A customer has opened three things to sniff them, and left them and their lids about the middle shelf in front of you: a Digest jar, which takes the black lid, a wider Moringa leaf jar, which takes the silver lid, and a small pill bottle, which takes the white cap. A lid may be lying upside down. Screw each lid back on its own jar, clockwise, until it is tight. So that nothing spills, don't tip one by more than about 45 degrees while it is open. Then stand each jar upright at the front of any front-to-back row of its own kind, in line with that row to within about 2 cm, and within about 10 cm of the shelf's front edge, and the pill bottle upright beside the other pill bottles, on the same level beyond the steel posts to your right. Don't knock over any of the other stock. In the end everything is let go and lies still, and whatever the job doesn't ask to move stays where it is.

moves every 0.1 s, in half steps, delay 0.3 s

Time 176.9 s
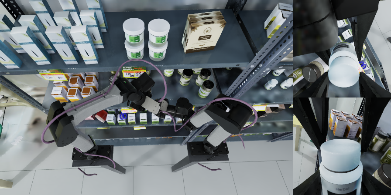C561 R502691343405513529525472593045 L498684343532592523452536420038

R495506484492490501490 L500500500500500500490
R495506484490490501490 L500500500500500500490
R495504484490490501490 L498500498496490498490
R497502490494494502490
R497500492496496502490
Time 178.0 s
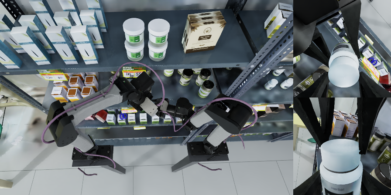C561 R502691343406513531526471592044 L499684344533592522436539434039

R512534503496500494490 L484432495504496496507
R514532505496502494490 L486420495506496492500
R528526502491508491490 L487428491506496492500
R542526501485516487490 L487440489506496492500
R588522502467534478490 L483454459505484490500
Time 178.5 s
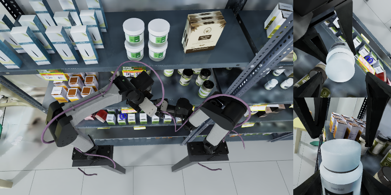C561 R502691343404509527524471593044 L497681342531593520435536433056

R626520506452552469490 L478462430503472486500
R662532510436568460490 L467474390499456478500
R680570507417576449490 L458486371496440474500
R700616503398582439490 L448496370492420465500
R725616496390590437490 L446498378491404457500
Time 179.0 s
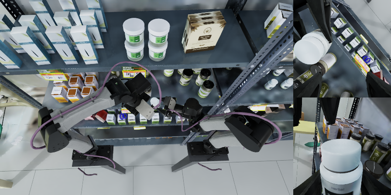C561 R513680343408508539536475590045 L493676334533592523439539431056

R751598486397598447490 L430506409485380445500
R767578469408604458490 L416508439482362435500
R772584451416604469490 L402512504479348424500
R757594432423598477490 L389514549479340415500
R715596422431584488490 L387512605480346411500
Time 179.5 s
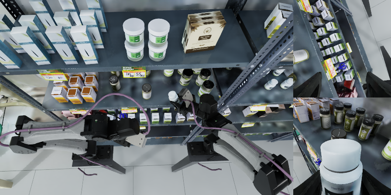C561 R539680350431534564566493575045 L482679303538587530472542414056

R657586422442558500490 L395506644484360411500
R630562438458544505490 L418498661489386423500
R629540456472540506490 L453486645496424436500
R630526474486528503490 L493480608501466452500
R633518488496518500490 L521470577509498460500
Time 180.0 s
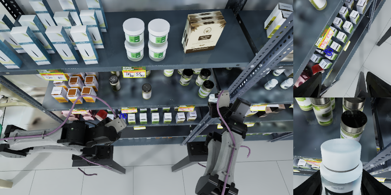C561 R591688346493561579600500509044 L459687314535576554563524426056

R644510503504508494490 L543460543514518469500
R652504510511500491490 L540462527515518479500
R651490514517496487490 L533464516515514485500
R646480511519496487490 L523466513515508489500
R624448510525490488490 L515470513513504491500
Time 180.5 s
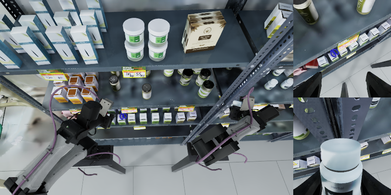C561 R622695341510569571598506480044 L452690331531573561587504451056

R602428506529486490490 L513472513511502491500
R583450523532480494490 L511472513510500493500
R568482540536476500490 L511472513510500493500
R548544559532476506490 L509472515510500493500
R540576567530480506490 L509472515512500493500
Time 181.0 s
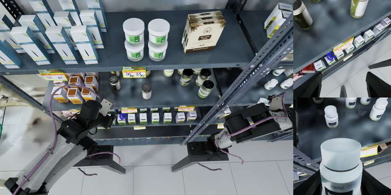C561 R654688342519558579598499478044 L454689332535571560585503447056

R524568560522484503490 L509472515512500493500
R513552549518488501490 L509472513512500493500
R498528526512492503490 L509472515512498493500
R489518513508494506490 L509472515510498493500
R482518505503496510490 L509472515510498493500
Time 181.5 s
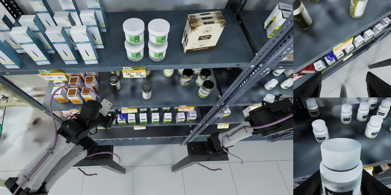C561 R667696352511544589599500488045 L454690331536572560584503446056

R476524502501496514490 L507472514510498493500
R474530500499496518490 L507472514513498491500
R472532498497496518490 L507472514513498491500
R470534498497496520490 L507472514513498491500
R470534498497496520490 L509470515513498491500
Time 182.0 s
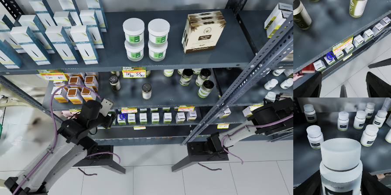C561 R670695354513538592599494489045 L454690331536572560584503446056

R470534498497496520490 L509470515513498491500
R470534498497496520490 L509470515513498491500
R470534498497496520490 L507470514513498491500
R472532498497496518490 L507470514512498493500
R476526498497496516490 L507470514512498493500
R484514499497498510490 L507470514512498493500
R490506499 L507470514512498493500
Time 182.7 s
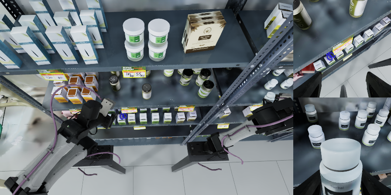C561 R669696354511539592599497490045 L454690331536572560584503446056

R492504499 L507470514513498491500
R494504498 L507472512510498493500
R494504498 L505474512510498493500
R494504498 L505474510508498493500
R496502498 L505474510508498493500
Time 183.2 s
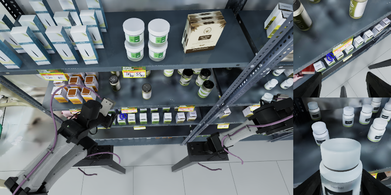C561 R667698354508540591600501490045 L454689332536571561584503446056

R496502498 L505474510508498493500
R496502498 L505474510508498493500
L505476510508498493500
L505476508508498495500
L505476508508498493500
L505476510508498495500
L505476510508498495500
L503474510508498495500
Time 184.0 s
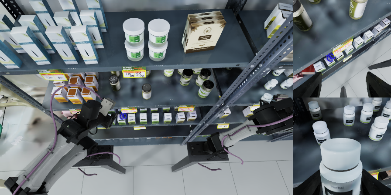C561 R667699354508540591600503490045 L455689332536571561584503446056

L505474510508498493500
L505476510508498493500
R505504510502504496490 L505476510508498493500
R511510523502508496490 L505476510508498493500
R527526556511522491490 L505476510508498495500
R547540585517536485490 L505476508508498495500
